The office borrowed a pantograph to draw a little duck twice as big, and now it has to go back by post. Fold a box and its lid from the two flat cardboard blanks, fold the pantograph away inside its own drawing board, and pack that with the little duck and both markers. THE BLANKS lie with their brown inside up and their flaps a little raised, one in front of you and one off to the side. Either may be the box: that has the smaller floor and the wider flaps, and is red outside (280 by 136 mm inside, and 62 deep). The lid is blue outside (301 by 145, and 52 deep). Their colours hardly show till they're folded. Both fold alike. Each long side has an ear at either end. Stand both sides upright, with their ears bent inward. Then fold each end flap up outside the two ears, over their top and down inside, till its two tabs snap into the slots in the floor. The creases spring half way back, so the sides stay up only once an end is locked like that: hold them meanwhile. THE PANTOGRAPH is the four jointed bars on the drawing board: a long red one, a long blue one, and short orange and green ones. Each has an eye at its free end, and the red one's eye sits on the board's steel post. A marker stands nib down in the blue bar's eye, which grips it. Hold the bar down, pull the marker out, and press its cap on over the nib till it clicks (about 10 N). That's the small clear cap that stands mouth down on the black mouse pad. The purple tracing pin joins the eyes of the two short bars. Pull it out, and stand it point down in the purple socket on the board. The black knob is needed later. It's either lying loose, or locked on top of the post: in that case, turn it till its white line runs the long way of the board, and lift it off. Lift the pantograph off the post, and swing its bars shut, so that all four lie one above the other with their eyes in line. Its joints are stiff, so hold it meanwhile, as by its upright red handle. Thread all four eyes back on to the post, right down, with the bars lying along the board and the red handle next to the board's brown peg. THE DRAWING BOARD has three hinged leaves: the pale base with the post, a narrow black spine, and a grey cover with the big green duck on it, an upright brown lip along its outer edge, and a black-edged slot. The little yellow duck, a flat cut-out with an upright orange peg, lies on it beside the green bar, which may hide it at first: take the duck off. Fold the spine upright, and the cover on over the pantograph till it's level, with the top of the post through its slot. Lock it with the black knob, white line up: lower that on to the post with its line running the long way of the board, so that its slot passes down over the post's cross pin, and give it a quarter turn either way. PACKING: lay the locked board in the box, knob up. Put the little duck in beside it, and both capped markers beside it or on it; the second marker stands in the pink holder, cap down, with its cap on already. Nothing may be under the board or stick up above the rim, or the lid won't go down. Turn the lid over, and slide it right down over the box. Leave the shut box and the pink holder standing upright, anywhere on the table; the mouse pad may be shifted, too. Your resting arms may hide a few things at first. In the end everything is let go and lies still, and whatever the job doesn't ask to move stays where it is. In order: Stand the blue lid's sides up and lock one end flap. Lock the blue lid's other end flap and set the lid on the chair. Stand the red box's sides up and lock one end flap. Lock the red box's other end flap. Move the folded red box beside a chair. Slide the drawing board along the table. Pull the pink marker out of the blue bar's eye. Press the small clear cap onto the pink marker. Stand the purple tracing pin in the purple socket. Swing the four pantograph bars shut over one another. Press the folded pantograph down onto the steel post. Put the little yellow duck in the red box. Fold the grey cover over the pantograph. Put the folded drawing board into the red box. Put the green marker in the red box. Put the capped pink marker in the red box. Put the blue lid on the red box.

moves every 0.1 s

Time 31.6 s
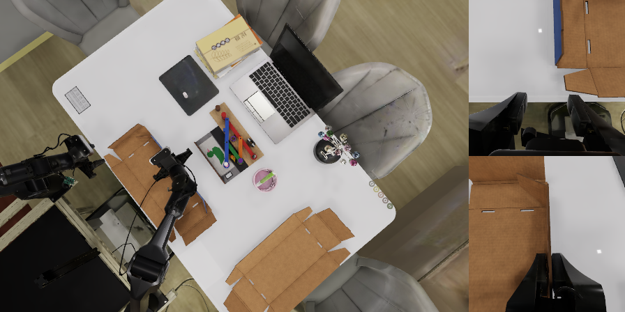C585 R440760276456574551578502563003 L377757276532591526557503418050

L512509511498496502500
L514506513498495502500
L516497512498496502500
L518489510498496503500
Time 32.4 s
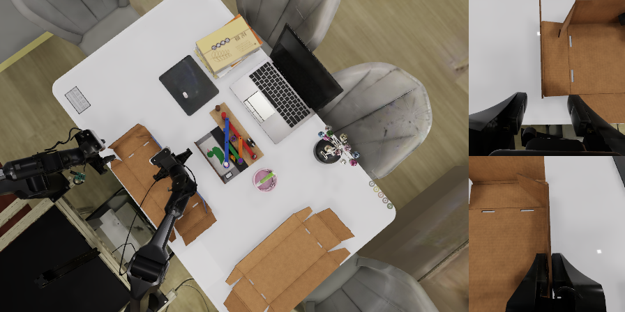C585 R440760276456574551578502563003 L389749279532591526556503417050

L464502484493496511505
L464505482493499512505
R501500500 L476512478492509514521
R501499500 L487518475491517516518
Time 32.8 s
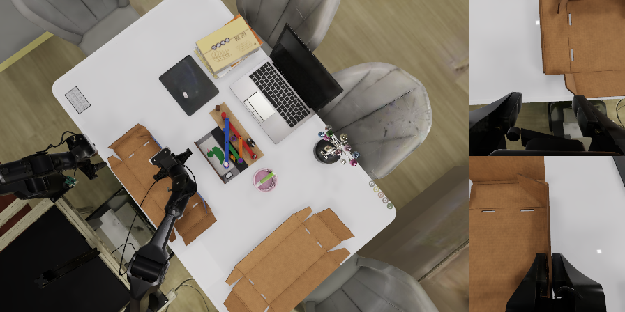C585 R440760276456574551578502563003 L382748273526595519550504414067

R501499501500501500499 L494522475491521515524
R502499501 L498524476491520515515
R502498501 L496530483493511511508
R503498501 L493536489494503509500
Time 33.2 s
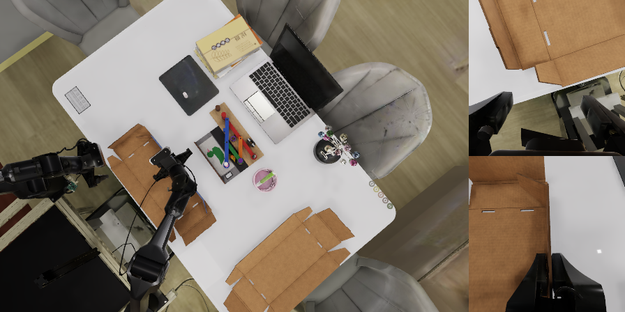C585 R440760276456574551578503563003 L383753267520598508528502404086

R503498501 L492529495495497506500
R503498501 L490521497496496506500
R502498501 L490513498497495506500
R502498501 L489511498497495506500
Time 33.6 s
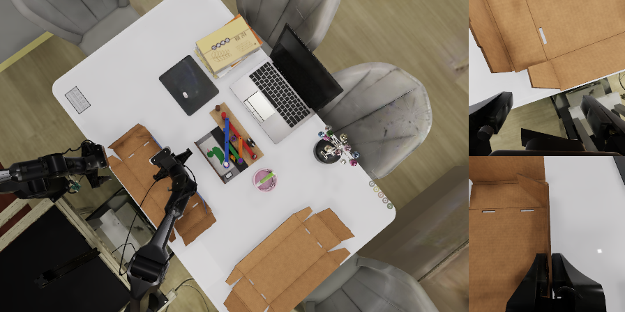C585 R440760276456574551578503563003 L384757266521598507527501404086

R502498501 L488511498497495506500
R502498501 L488511498497495506500
R502498501 L488511498497495506500
R502498501 L488511498497495506500
R502499501 L489511498497495506500
R502499501 L489511498497495506500
R501498501 L488511498497495506500
R501499501 L488511498497495506500
R501499501 L488511498497495506500
R501499501 L488510498497495506500
R501498501 L488510498497495506500
R501499501 L490509499497495506500
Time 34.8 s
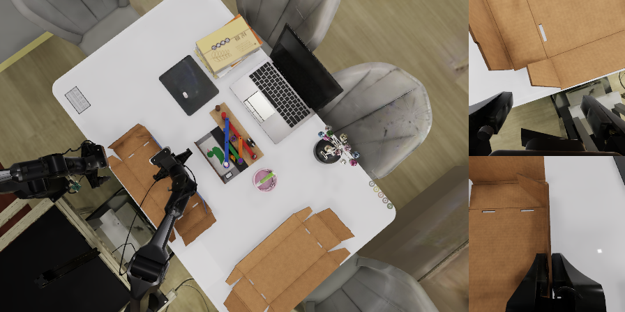C585 R440760276456574551578503563003 L383758266520598507527501404086

L491508499498496505500
R501499501 L491507499498496505500
R501499501 L492507499498496505500
L492507499498496505500
L492507499498496505500
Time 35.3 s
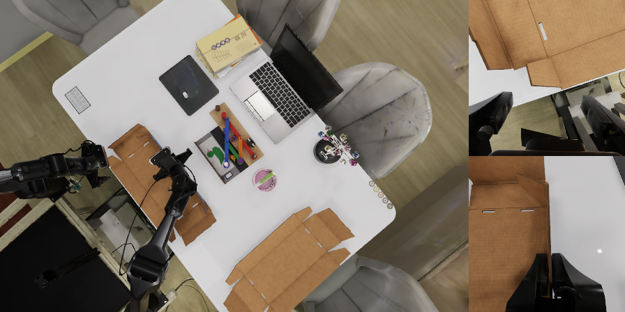C585 R440760276456574551578503563003 L383758266519598506527501404086

L492506499498496504500
L492506499498496504500
L492506499498496504500
L492506499498496504500
L492506499498496504500
L492506500498497504500
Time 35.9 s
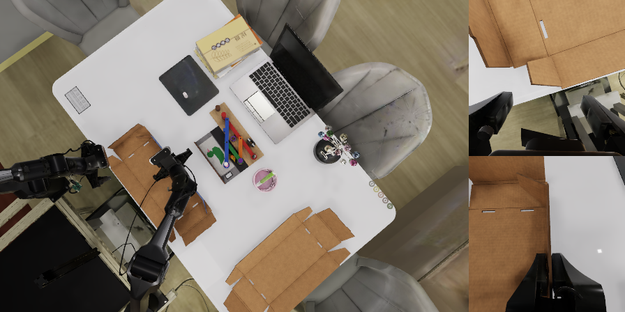C585 R440760276456574551578503563003 L382759266518598506529501404086

L493504500499498504500
L495503500499499503500
L496502499
L497501500
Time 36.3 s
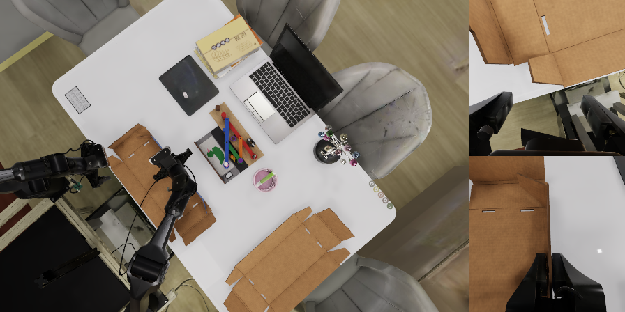C585 R440760276456574551578503563003 L382759266517598506530500405086

L497501500
L497501500
R501505499497500502499 L496509500
R502511497494499504499 L496516500499499502500
R502517493492499503499 L509512510500498501500
R501523488491498502499 L524504520500498498500
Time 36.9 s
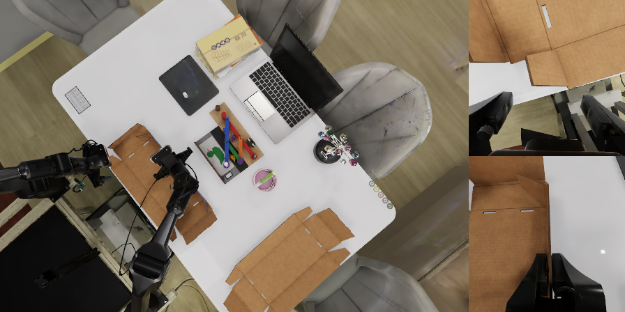C585 R440760277454574549577506564003 L382763267514599505531500405086

R501529485490498500499 L524495519
R501535482489497499499 L518491514500500498500
R500534482489497499499 L512488509
R499533482490497500499 L513483510501499497500
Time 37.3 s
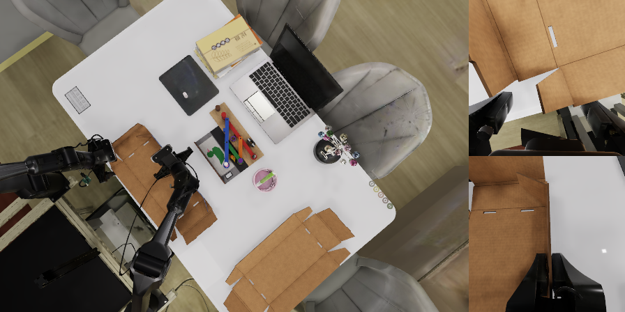C585 R441760277454574548577507564003 L386762270513599504530500405086

R498533482490497500499 L517481512499499495500
R497533481490497500499 L520481513496498493500
R497533481490497500499 L524483516496498492500
R496533481490496500499 L525486517496498492500
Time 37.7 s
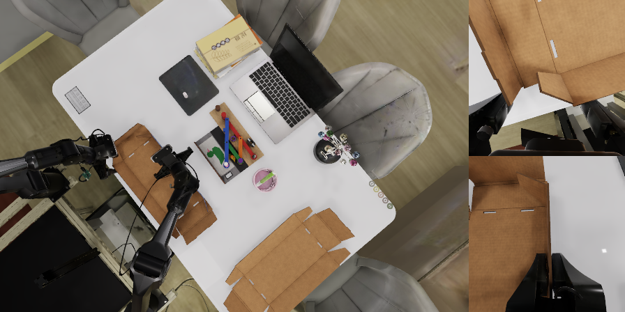C585 R441760277454574548577507564003 L389758272515599499530494405086

R496533481489496500499 L525488517498502492500
R495533481489496500499 L524489517500507493500
R495533481490496500499 L525490513500512494500
R495532481490497501499 L526490509500515495500
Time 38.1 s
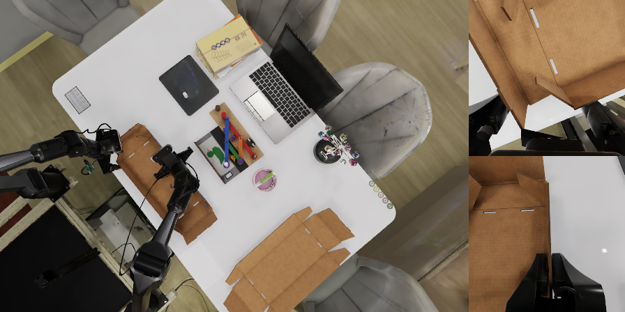C585 R441760277454575548577507564003 L394757276518598494521491403086

R495532482490497501499 L524486505508512494500
R494531482490497501499 L522482504516509493500
R493531483491497501499 L523480501522507491493
R493531483491497501499 L525478499524508489493
